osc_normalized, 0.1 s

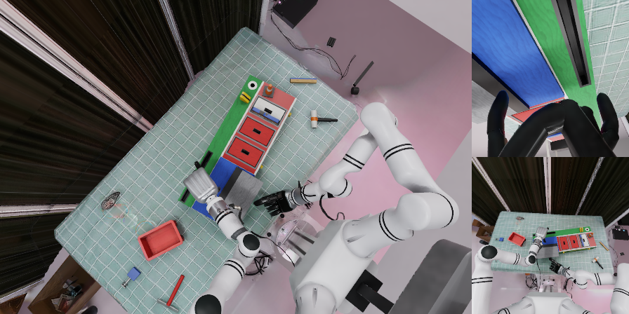R 293 -3 102, 83 56 0, 0 0 -100, 39, tips -24 88 126, -43 119 151, -31 77 82, -45 76 74, -65 69 67. L 484 36 148, 4 -52 -86, 98 -16 14, 100, tips 28 70 139, 41 159 145, 39 79 96, 49 70 65, 58 73 48. Camera 351 26 1123, 10 -11 -99, -77 -63 -1

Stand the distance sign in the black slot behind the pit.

[0.000, 0.000, 0.000, 0.000, 0.000, 0.000, 0.27, 0.000, 0.000, 0.000, 0.000, 0.000, 0.000, 0.000, 0.000, 0.000, 0.000, 0.000, 0.000, 0.000, 0.000, 0.000, 0.001, -0.001, 0.004, 0.000, 0.000, 0.000, -1.00, 0.000, 0.000, 0.000, 0.000, 0.000, 0.000, 0.000, 0.000, 0.000, 0.000, 0.000, 0.000, 0.000, 0.000, 0.000]
